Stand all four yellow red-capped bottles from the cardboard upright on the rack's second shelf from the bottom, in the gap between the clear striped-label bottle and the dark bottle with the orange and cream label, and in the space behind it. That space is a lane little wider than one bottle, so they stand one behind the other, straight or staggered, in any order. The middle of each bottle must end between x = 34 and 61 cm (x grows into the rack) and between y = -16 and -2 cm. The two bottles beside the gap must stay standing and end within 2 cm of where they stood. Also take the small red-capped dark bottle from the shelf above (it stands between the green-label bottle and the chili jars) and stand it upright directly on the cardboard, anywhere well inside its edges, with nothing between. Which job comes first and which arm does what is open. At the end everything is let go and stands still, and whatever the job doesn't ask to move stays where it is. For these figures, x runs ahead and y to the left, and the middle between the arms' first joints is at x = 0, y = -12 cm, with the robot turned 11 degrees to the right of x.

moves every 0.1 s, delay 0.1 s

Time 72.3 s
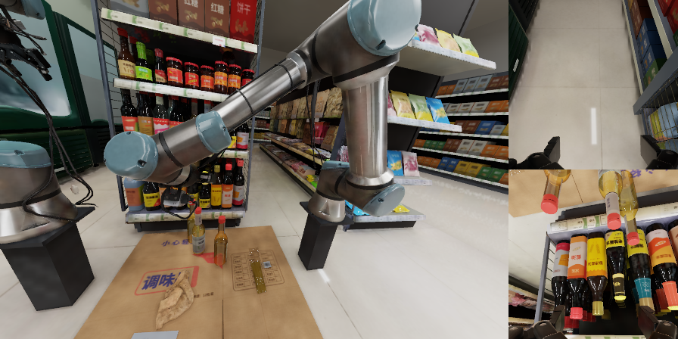C518 R461561374503549587400500503081 L280487415490588547597500522088

R551580442501509500506
R544589455503508500500
R533591475506506500500
R523590490507504499500
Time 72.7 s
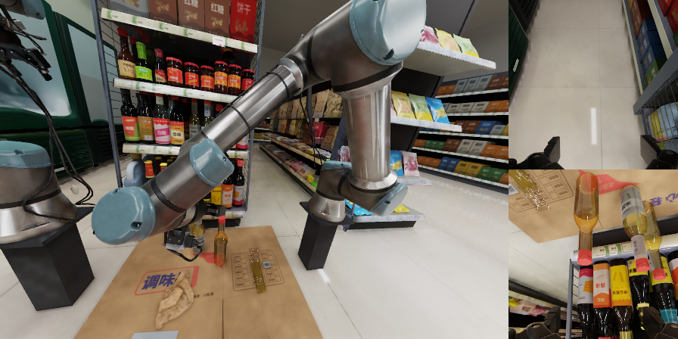C518 R474580359510549587401500511087 L280487415490588547597500522088

R514574500507502499500
R508558504506501499500
R504537504504500500500
R502522503
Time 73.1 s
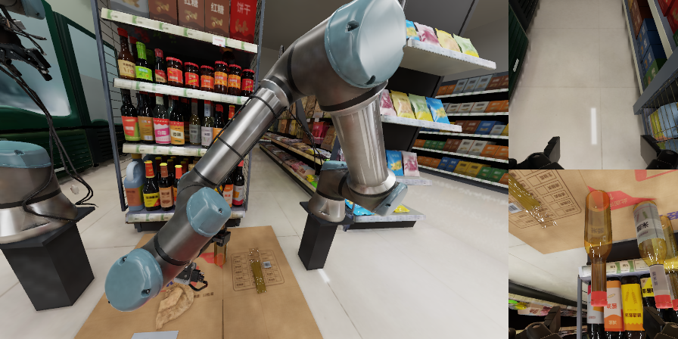C518 R478598358513544589401500514087 L280487415490588547597500522088

R500511501
R500505501
R500502500
hold
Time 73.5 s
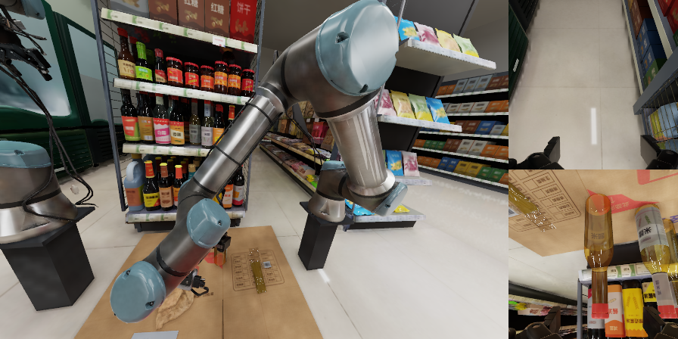C518 R478602359513543590401500514087 L280487415490588547597500522088

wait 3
R500505502
R500509503
R501523508
R501535512
R501551518
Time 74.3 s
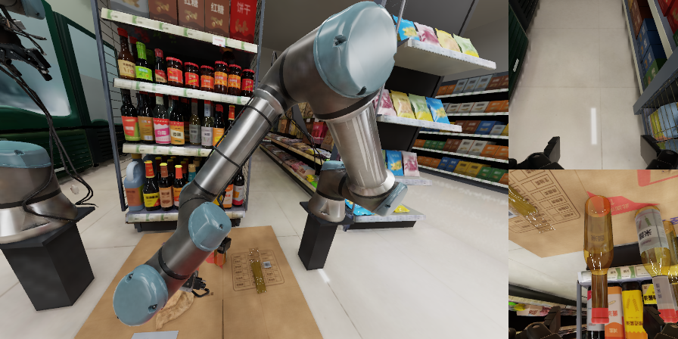C518 R479606359512543590401499513087 L280487415490588547597500522088

R502562522
R502571525500500499500
R503576527
R504570530501500499488
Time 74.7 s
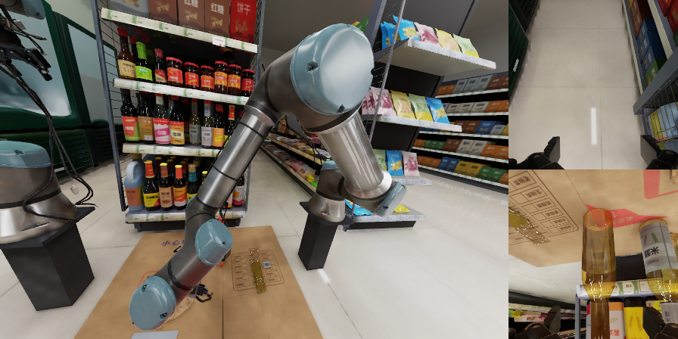C518 R479619364512543590401500513087 L280487415490588547597500522088

R504563532501500499488
R505548537500500499488
R506536541
R505523538500500500493
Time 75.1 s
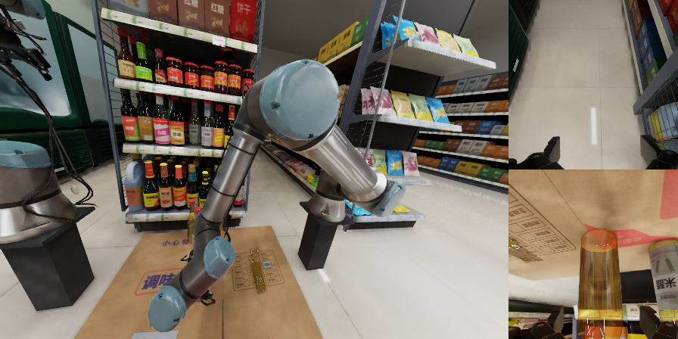C518 R480634371512542590401500513079 L280487415490588547597500522088

R505515533
R503508523500500500460
R502503515500500500460
R501501508500500500460
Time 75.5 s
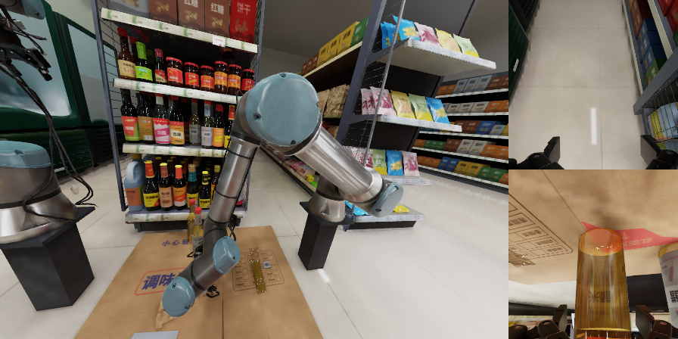C518 R481638379512542590401500513075 L280487415490588547597500522088

R501500504
R500500502500500500460
R500500501500500500460
R500500501500500500460
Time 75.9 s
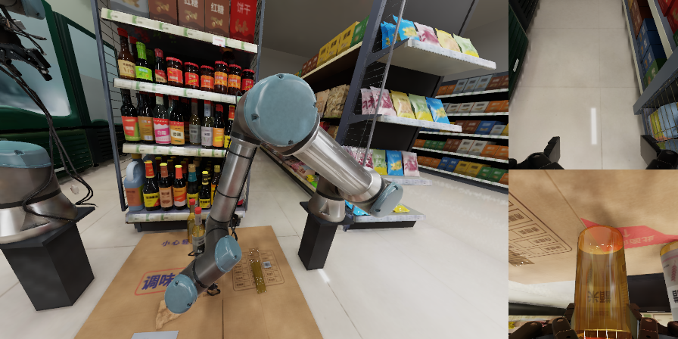C518 R481638380511542590401500513057 L280487415490588547597500522088

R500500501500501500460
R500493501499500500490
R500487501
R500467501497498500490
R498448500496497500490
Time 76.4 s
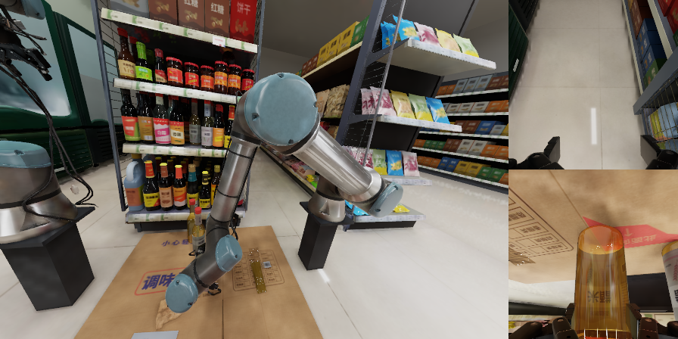C518 R481638380512542590401501512057 L280487415490588547597500522088

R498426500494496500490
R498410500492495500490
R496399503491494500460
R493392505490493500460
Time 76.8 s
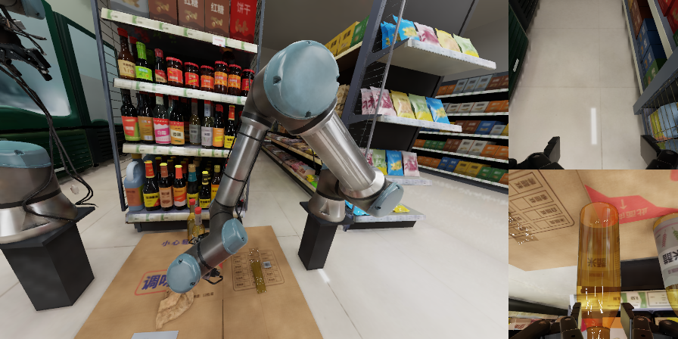C518 R481622380509546588400501509043 L280487415490588547597500522088

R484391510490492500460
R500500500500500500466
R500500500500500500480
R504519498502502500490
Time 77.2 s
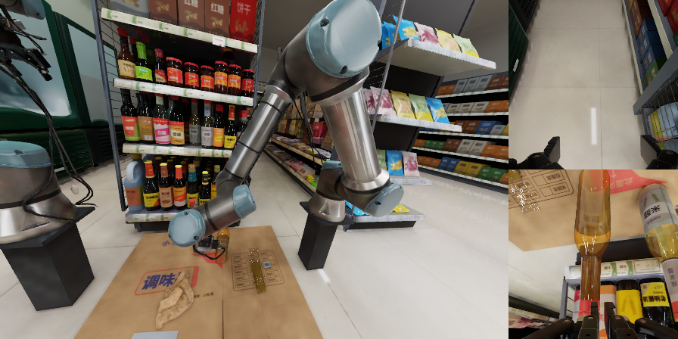C518 R479603381505551586400502505003 L280487415490588547597500522088

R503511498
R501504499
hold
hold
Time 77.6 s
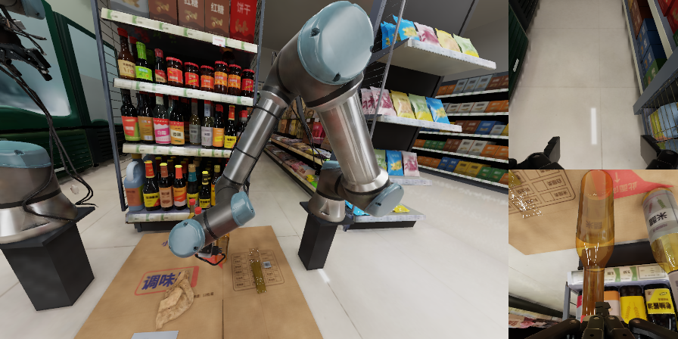C518 R480606381506550586400502506000 L280487415490588547597500522088

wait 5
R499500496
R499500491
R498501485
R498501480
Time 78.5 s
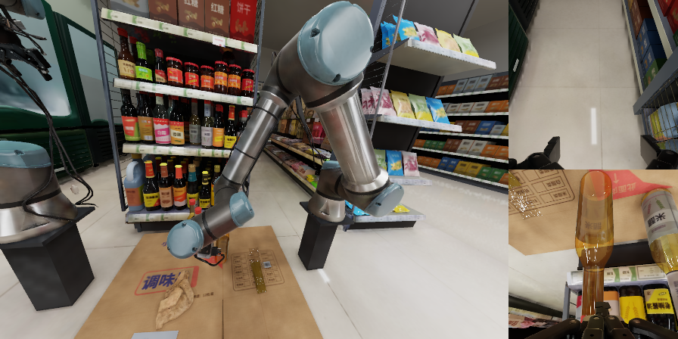C518 R479606380506550586400502506000 L280487415490588547597500522088

R497501477
R497501475
R497503473501501500540
R498504471502502500540
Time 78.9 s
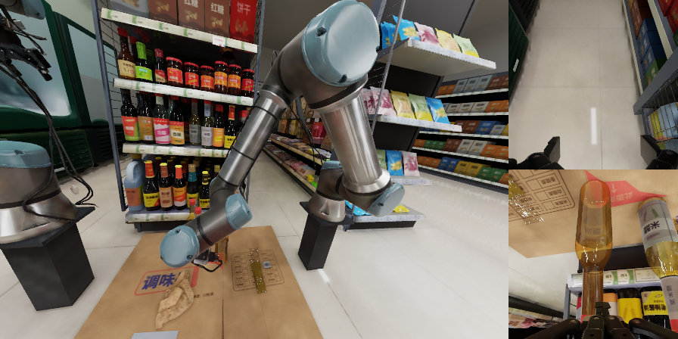C518 R479606375506550586400502506000 L280487415490588547597500522088

R500507464505504500540
R502509458508507501540
R502509461508507501540
R503508466508506501540
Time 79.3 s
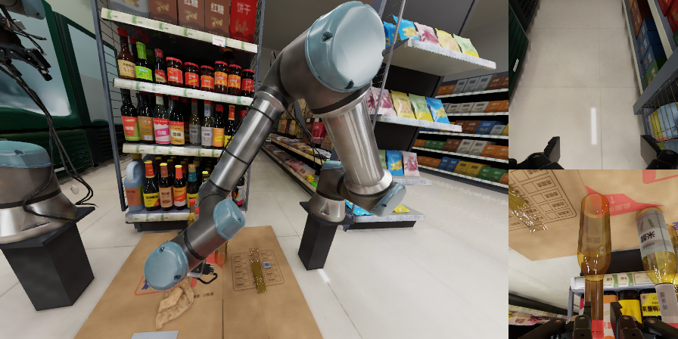C518 R478608367508547588400501509031 L280487415490588547597500522088

R502506476506504500540
R502504485504503500540
R501502492502502500540
R501501496501501500533
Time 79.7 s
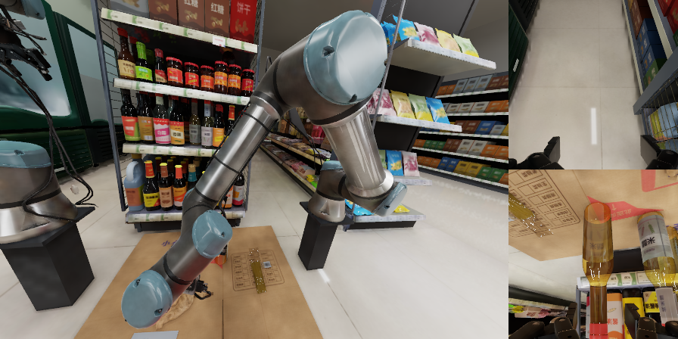C518 R479609360512542590401500513062 L280487415490588547597500522088

R500500498500500500517
R500500499500500500508
R500500499500500500506
hold
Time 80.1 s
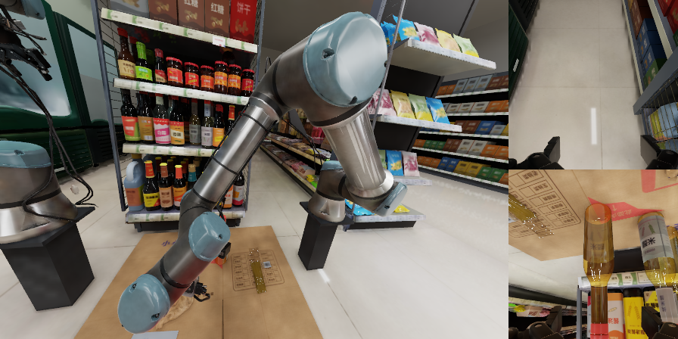C518 R479609360512542590401500514087 L280487415490588547597500522088

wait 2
R501506503
R501511505
R501525512
R502538518
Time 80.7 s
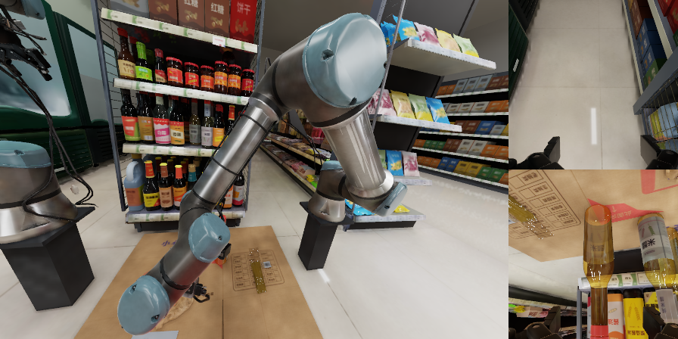C518 R479611360512542590401500514087 L280487415490588547597500522088

R503554525
R504566530
R505567535500500500488
R506565538500500500488
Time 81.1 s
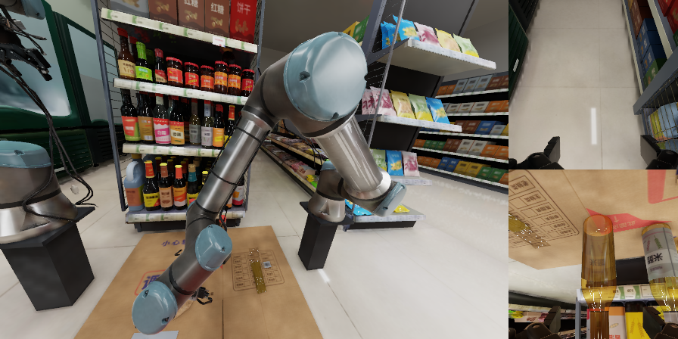C518 R479622365512542590401500514087 L280487415490588547597500522088

R506552542500500500488
R507540546
R507526542500500500494
R506517537
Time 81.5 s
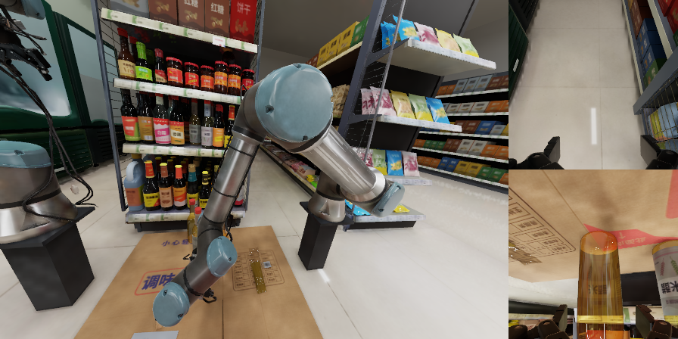C518 R480636374512542590401500514075 L280487415490588547597500522088

R504509526500500500460
R503504517500500500460
R502501510500500500460
R501500505
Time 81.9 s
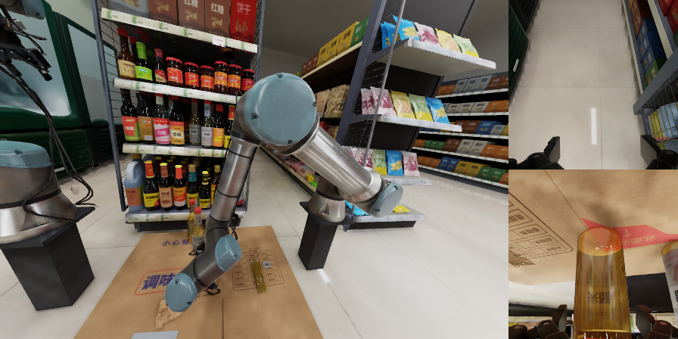C518 R481639381512542590401500514072 L280487415490588547597500522088

R501500503500500500460
R501500502500500500460
R501500502500500500460
R501500501500500500460
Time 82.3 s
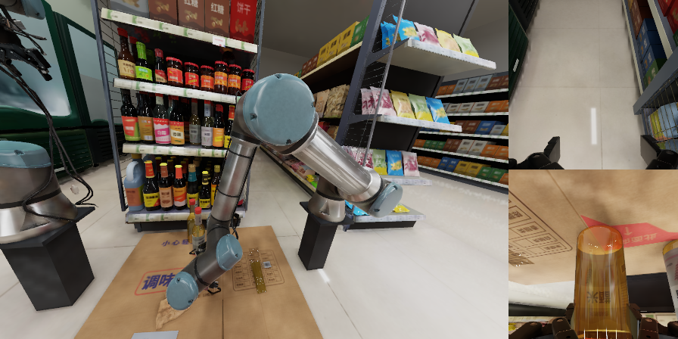C518 R481639382512542590401500513057 L280487415490588547597500522088

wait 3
R501493501499500499490
R501486501499499499490
R501467500497498499490
R498448500496496500490
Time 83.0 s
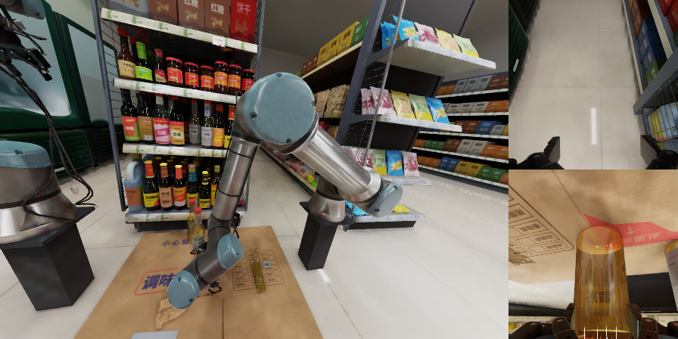C518 R482637382512543590401501513057 L280487415490588547597500522088

R498426500494495500490
R498409500493494500490
R495398502492493500490
R492392504491493500490
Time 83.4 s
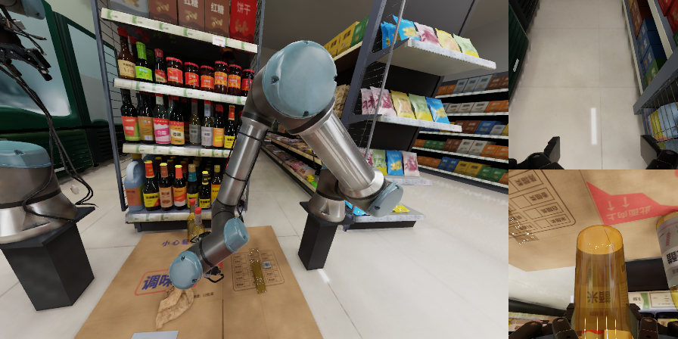C518 R481622382509546588400501509057 L280487415490588547597500522088

R484390509490492500490
R477391514490492500490
R466395520490492500490
R457398526490491500490
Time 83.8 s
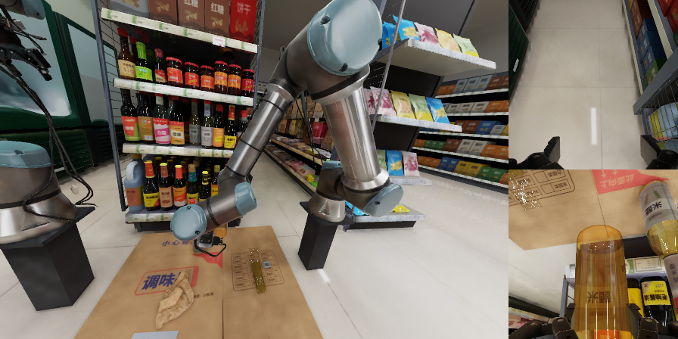C518 R478597383504553584400503503057 L280487415490588547597500522088

R450402530489491500490
R444404533489491501490
R441405534489491501490
R439406535490491501490
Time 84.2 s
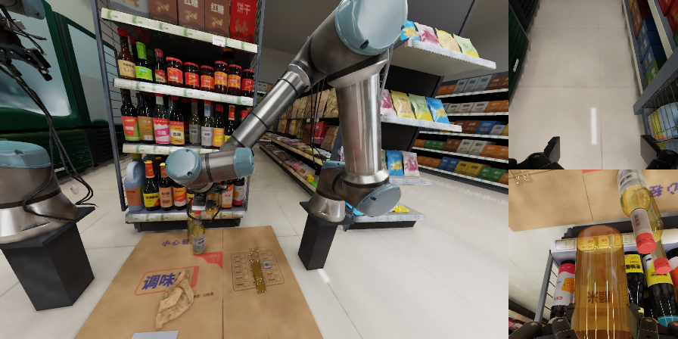C518 R467574390499561579400503496057 L280487415490588547597500522088

R438406535490491501490
R438406536490492501490
R439406536490492500490
R439406536490492500490
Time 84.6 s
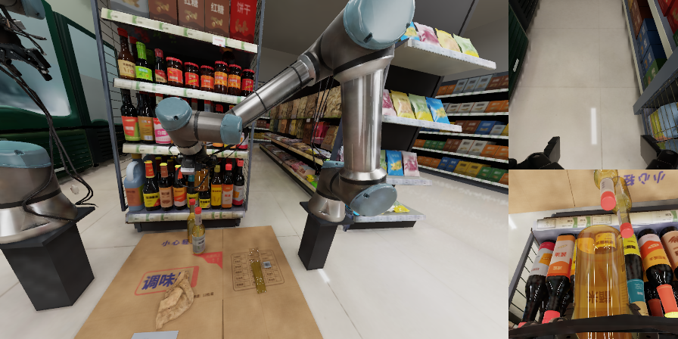C518 R450550399493568573401502488057 L280487415490588547597500522088

R445413533491492500490
R450421530491493500490
R460435524493494501490
R467447520494495501490
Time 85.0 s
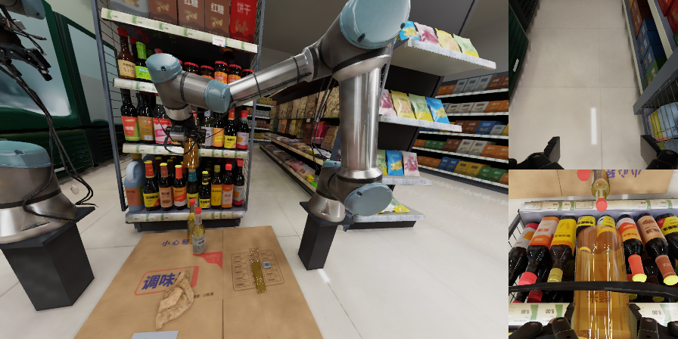C518 R437531406489574566402502481057 L280487415490588547597500522088

R478463513496497501490
R487475509498498501490
R493485505
R497491503
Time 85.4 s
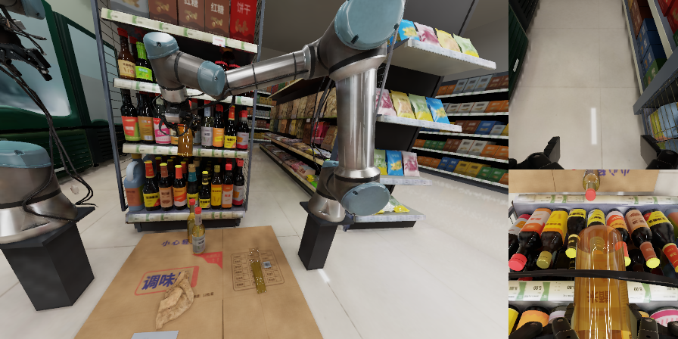C518 R432523409487576564402501479057 L280487415490588547597500522088

R498494501
R499496501
R499496500
R500497500
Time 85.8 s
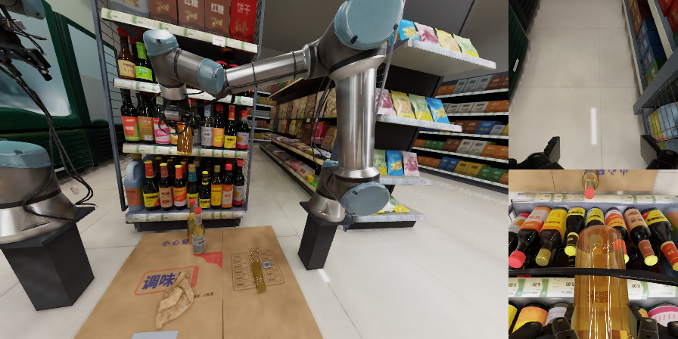C518 R431522409486576564402501478057 L280487415490588547597500522088

hold
hold
hold
hold
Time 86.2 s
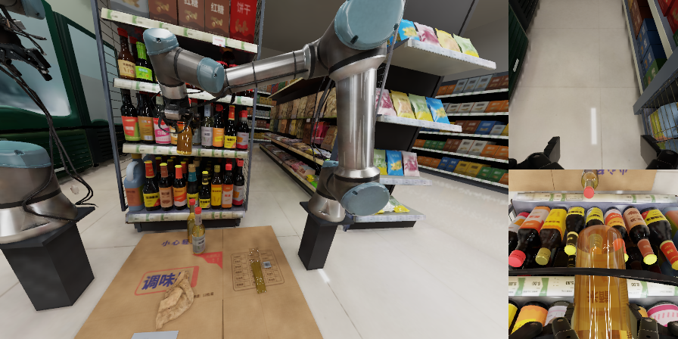C518 R431521409486576564402500478057 L280487415490588547597500522088

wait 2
R499501504
R498501507
R496502518
R494502528
R491502539
R489503547
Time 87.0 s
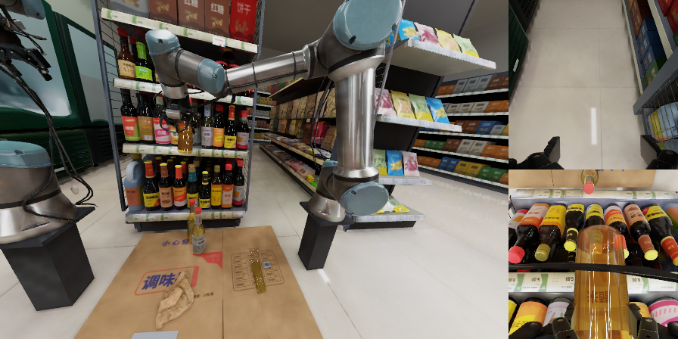C518 R430521414486576564402500479057 L280487415490588547597500522088

R488502552
R487502553
R488498547501500500490
R490493541502500500490
